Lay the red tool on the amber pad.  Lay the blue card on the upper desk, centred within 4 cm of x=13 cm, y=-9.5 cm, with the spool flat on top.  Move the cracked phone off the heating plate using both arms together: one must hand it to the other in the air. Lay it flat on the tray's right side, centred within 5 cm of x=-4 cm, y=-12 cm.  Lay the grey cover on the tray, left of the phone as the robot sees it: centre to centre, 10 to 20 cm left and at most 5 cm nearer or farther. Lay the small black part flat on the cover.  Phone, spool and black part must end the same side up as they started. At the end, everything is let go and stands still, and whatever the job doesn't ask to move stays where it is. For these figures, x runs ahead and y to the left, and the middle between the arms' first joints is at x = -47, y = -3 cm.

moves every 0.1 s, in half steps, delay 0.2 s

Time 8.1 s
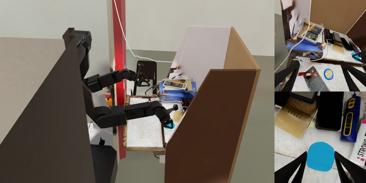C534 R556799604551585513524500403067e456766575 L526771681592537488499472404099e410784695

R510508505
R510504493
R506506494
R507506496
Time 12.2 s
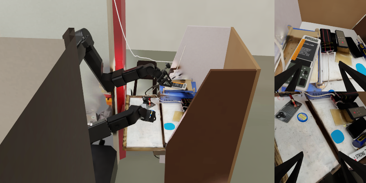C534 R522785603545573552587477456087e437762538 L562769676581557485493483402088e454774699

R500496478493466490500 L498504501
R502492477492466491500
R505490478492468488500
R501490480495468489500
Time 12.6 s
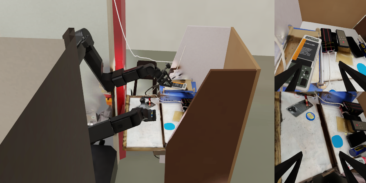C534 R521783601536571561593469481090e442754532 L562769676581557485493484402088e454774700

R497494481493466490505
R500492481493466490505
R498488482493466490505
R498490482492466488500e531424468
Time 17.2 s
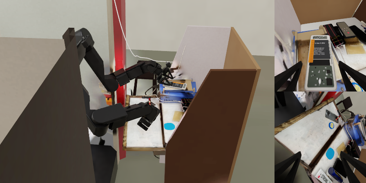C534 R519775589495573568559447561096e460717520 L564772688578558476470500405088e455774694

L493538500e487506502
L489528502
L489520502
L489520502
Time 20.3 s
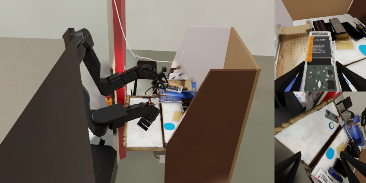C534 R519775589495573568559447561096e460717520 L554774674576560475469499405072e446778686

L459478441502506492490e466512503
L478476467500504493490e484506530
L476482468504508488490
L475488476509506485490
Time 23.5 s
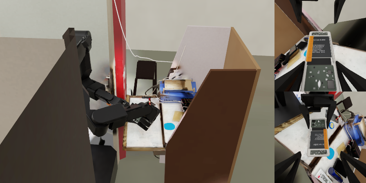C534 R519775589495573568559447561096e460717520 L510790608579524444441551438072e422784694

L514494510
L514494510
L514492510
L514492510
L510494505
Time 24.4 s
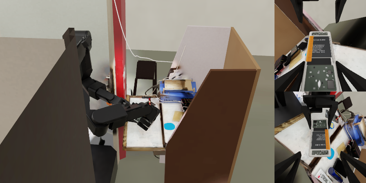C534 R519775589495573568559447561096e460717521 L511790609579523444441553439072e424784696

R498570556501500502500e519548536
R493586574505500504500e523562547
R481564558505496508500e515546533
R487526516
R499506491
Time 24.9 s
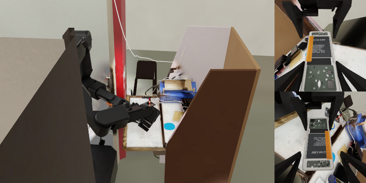C534 R520784598495572569558446561096e463723525 L511790609579523444441553439072e424784696

R499504491
R499504491
R499504491
R500504493
R498504497
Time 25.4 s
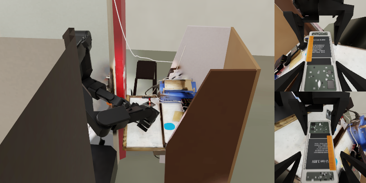C534 R519786600494572569559447561096e463725527 L511790609579523444441553439072e424784696

hold
hold
hold
R500500500500500500460
R498500501500500500460
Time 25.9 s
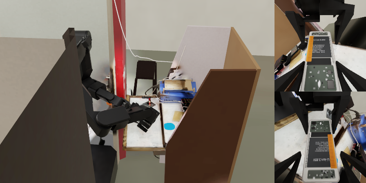C534 R519786599494572569559447561096e463725527 L511790609579523444441553439072e424784696

R500500500500500500460
R499498503500500500460
R500498500500500500460
R499498503500500500460
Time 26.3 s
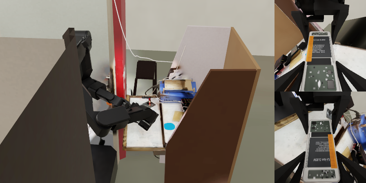C534 R519786599494572569559447561073e463725527 L511790609579523444441553439072e424784696

hold
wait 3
L500500500499500498520
L500500500499500498520
L500500500500500500518
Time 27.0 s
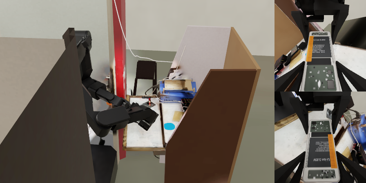C534 R519786599494572569559447561073e463725527 L511790609579523444441553439073e424784696

L499508498
L499506498
L499506498
L499506498
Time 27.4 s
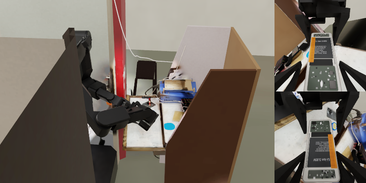C534 R519787599495573568559448561073e463725527 L512789609580521443442553438090e424784696

L499504498
hold
L485488503498498501500
L471474507
R514512496501502502490 L474474515491488508500
R528524489502504503490 L483492528489480517500
R522534486500518512490 L496506534487474520500
R504532499502526518490 L505498530483470518500
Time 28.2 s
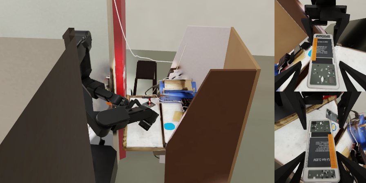C534 R520787598495572570560446560073e463725527 L509786612582524448444551435090e421784696

R489522509508528519490 L505500530482470519500e475502473
R489520512508528519490 L504506531483472521500e482502480
R489518512508528519490 L502508532486474519493
R490518511509530518490 L504508531484470520493
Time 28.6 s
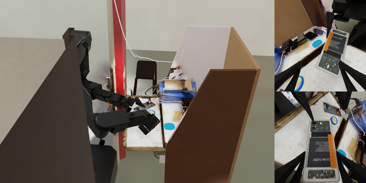C534 R521793596499570571576454547073e461729528 L512787619588531463453537420090e415784691

R490518511509530518490 L503508529483470521486
R488520508508530519490 L504508528483470521490e500500481
R489518509508530519490 L504508536483470521486e509500492
R490518511509530518490 L508504526488476518491
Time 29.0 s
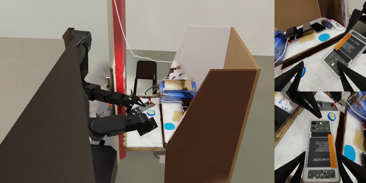C534 R518797596505568573589464527073e456737528 L514789627589541479468523408077e413785686

R489520509510530520490 L515500533487472516487
R488520508509530521490 L516498532485470517491e520498480
R488520508509530521490 L514498525483472518486e531498489
R489518509509530518490 L516496525487476513491
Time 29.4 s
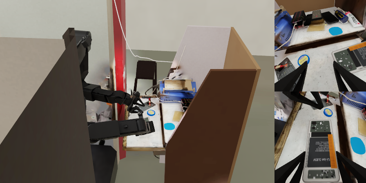C534 R516800596512566574597477505073e448747529 L515792635585552493486511402059e414785683

R487522509508530519490 L510504522492480513490
R487522509509530521490 L506510517492484513495e525498502
R488524508509526518490 L506502501494492506500e535498518
R489526509507522514490 L506498494
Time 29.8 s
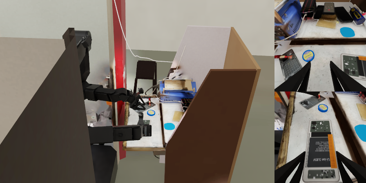C534 R513804596519565573598491482073e440755532 L517792641579561503503501400044e418784681

R493532507504512509490 L499508506
R495536510 L496510505e519498526
R498532508 L498510504e525498531
R498526508 L503506505506504498500
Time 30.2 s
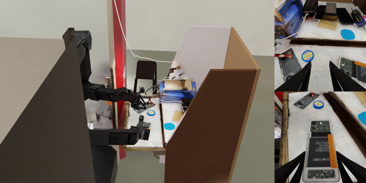C534 R512810596524564573595500469073e435760534 L518791640579561503505499400043e423784682

R498516508 L499504503
R498508511 L496504501
R499500513 L497504499
R499500513
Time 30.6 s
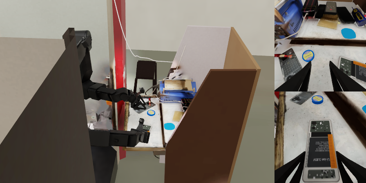C534 R511814596524565573595500469073e435760534 L518791640579561503504501400043e425784685

R499500513502498499519
R500500512502498499519
R499502510500498500517
R498504504
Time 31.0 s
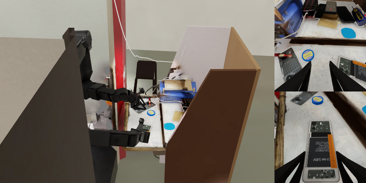C534 R512813596524564573595500469080e435760535 L518792640579561503504500400043e425784686

hold
hold
hold
hold
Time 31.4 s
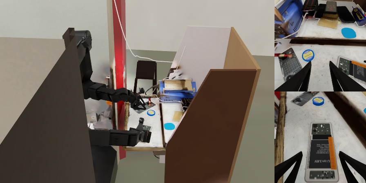C534 R511814597523564573595500469090e436761535 L518792640579561503504501400043e425784686

hold
R497484492
R494470483
R490448471 Le521496517
R489442450 Le524496522
R490460452 L504496502
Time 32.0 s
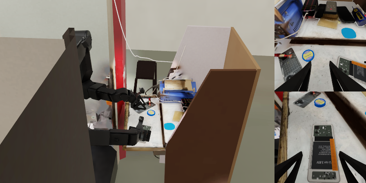C534 R510810598522564574596502471090e435760534 L517792640579562503504500400043e426784686

R485474459
R484476468
R484476465 Le519496514
R488478460 L496502498e521496517
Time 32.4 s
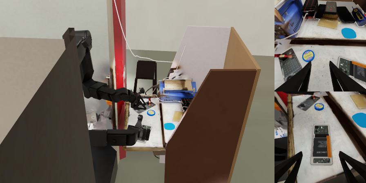C534 R509803591522564574595501470090e432757529 L518791641579561503503501400043e429783689

R490484471 L503498498
R490488478 L503500505
R491488479
R490488478
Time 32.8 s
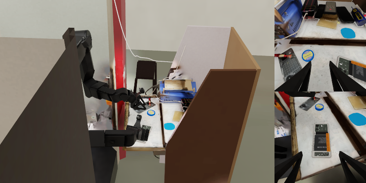C534 R508799587523564573595500470090e430754525 L518791640579561503503501400043e430783690

R491490475 Le519496514
R490490478 Le520494513
R492492481
R493494486
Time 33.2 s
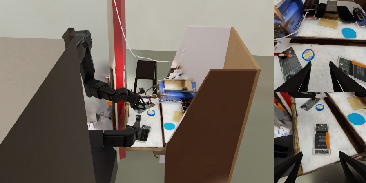C534 R507798584523564573595500470090e429753524 L518792641579561503504500400043e432783691

R493496490
R495496489
R495498489
R495498489
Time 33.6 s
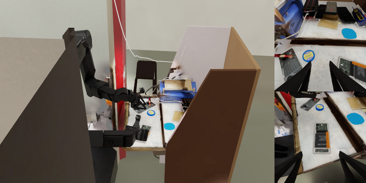C534 R506797584523564573595500470090e429752523 L518791641579561504504501400043e433782692

R497498492
hold
hold
hold
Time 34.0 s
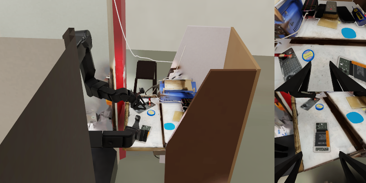C534 R506797582523564573595500470090e428752522 L518792640579561503504500400043e433782692

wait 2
L511502524499488503500e501500494
L531512585497456507500e503500483
L541524650496420512500e506500465
L522540672489402519500e507500448
L489554651483404521500e503500438
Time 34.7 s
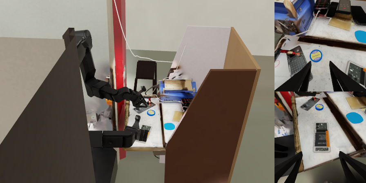C534 R506797582523564573595500470090e428752522 L521794654574564520525501403043e433782691

L465560614484418520500e498500446
L464546562488446515500e497498459
L483522514494480509500e500500474
L496506491497496502500
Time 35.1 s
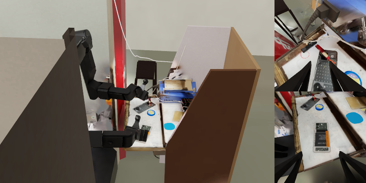C534 R506797582523564573595500470090e428752522 L518803684543574552577500437043e434782684

L500498488
L498500487
L498500487
L498500487
L499500491
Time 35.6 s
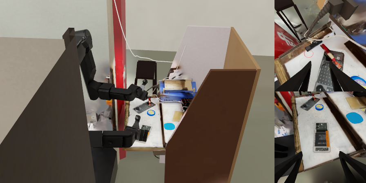C534 R506797582523564573595500470090e428752522 L517805685538576553580501441043e434782682

hold
hold
hold
hold
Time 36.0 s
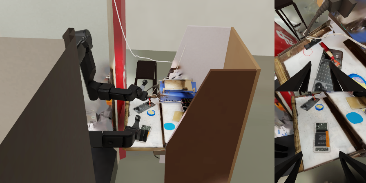C534 R506797582523564573595500470090e428752522 L517805684538576552580500441043e435782681

L514506500e511498495
L543522500e535490491
L564538499e556482487
L553532501e550484489
L520520501e523492495
L499514498
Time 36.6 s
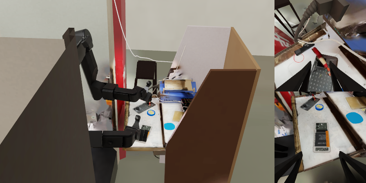C534 R506797582523564573595500470090e428752522 L526808685539575553581499441043e441780680

L494508499
L496508498
L496506498
L496506498
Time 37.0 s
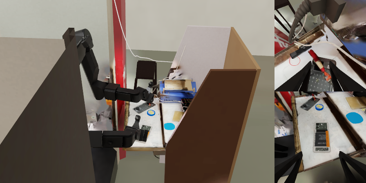C534 R506797582523564573595500470090e428752522 L528809685538575553581500441043e443779679

L496506498
L497504499
L497504499
hold
L499510506e499500503
L498524516e495502508
L496526524e495502510
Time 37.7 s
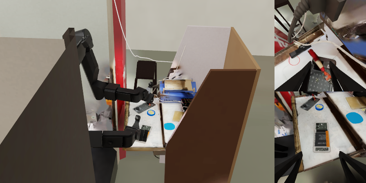C534 R506797582523564573595500470090e428752522 L528810685538576552581500441043e443779679

L494518523e497502509
L494510516
L494506513
L494506513
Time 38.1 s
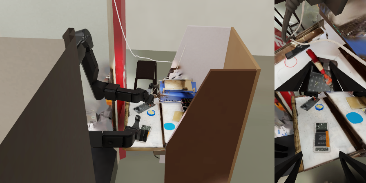C534 R506797582523564573595500470090e428752522 L528813685539577551581499441043e443779679

L494504513
L494506513
L496504512
L498502511
L499500510
L499500506
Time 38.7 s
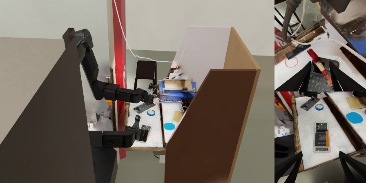C534 R506797582523564573595500470090e428752522 L528814686538577552581500441043e442779679

hold
hold
hold
hold
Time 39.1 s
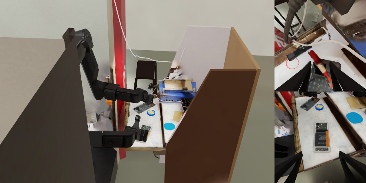C534 R506797582523564573595500470090e428752522 L527814687538576552581500441043e442780680

L500500500500498500494
L500500500500498500494
L502500499498500501488
L501500497498500501488
L502498499500500500488
L503498501500500500488
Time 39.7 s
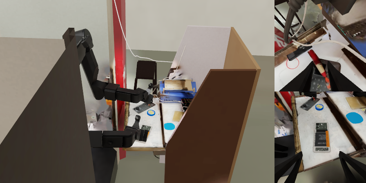C534 R506797582523564573595500470090e428752522 L527814687538576552581500441030e442780680

L502498499500500500488
L502498499500500500489
L502498499500500500491
L502498499500500500491
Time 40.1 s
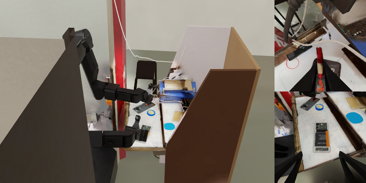C534 R506797582523564573595500470090e428752522 L527814687538577552581500441015e442780680

L502500499500500500495
L502498499500500500495
L502500499500500500495
L502498499500500500504
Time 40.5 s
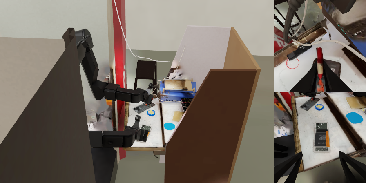C534 R506797582523564573595500470090e428752522 L527814687537577552581501441015e442780680

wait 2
L502486482
L501472466
L507462441498510497500
L510458420497518495500
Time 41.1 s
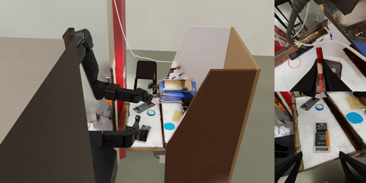C534 R506797582523564573595500470090e428752522 L527813687536576554582502442015e443779680

L506464429497516495500e510496489
L506466429495520496500e510496501
L512462430498526497500
L515458447501524494500
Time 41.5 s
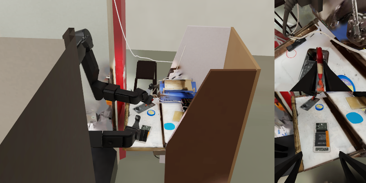C534 R506797582523564573595500470090e428752522 L527808675540577549576502435015e444779677

L519462445499524496500
L524462434498528494500e531490511
L526462438498526494500e538486514
L537460447501528494500
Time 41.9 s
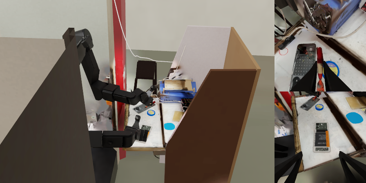C534 R506797582523564573595500470090e428752522 L529803663548578541563502423015e446778677

L540466452499526496500
L537470450498524497500
L542474451499526496500e551476512
L550480448499528498500e558470515
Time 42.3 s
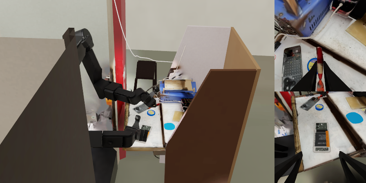C534 R506797582523564573595500470090e428752522 L536798652556577531548501412015e453775678

L548478471507524496500
L551486476502522499500
L557496470500528500500
L556492483502522499500
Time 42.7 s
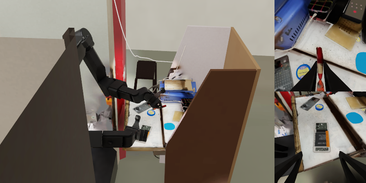C534 R506797582523564573595500470090e428752522 L545794642561577519530499405015e462770679

L560492489502520499500e550464518
L567500490502524499500e554460520
L567496500508522497500
L562500493503520501500
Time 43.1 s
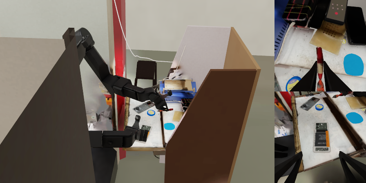C534 R506797582523564573595500470090e428752522 L556794635563577506512498401015e469765680

L564504485501524502500
L559502492501520502500
L556508494503514501500
L552522492501514502500
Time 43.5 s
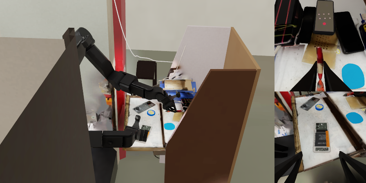C534 R506797582523564573595500470090e428752522 L569793631564576495493500400015e478757681

L533536495501506504500
L513538491
L496536476e510482479
L492526477e509486485
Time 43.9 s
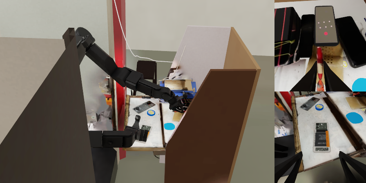C534 R506797582523564573595500470090e428752522 L579797633565576493486502401015e485749680

L500504486
L500496486
L498494482
L497494481
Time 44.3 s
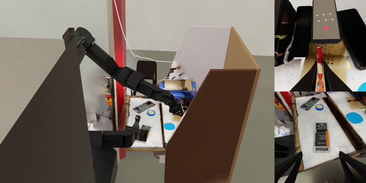C534 R506797582523564573595500470090e428752522 L578802633563577492487501401015e486747678

L497494481499504498518
L497494481499504498518
L498494482497502499513
L497494485
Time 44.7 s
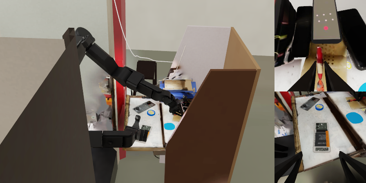C534 R506797582523564573595500470090e428752522 L578802632563577492486501401024e486747678

L499496491
hold
hold
L488480503
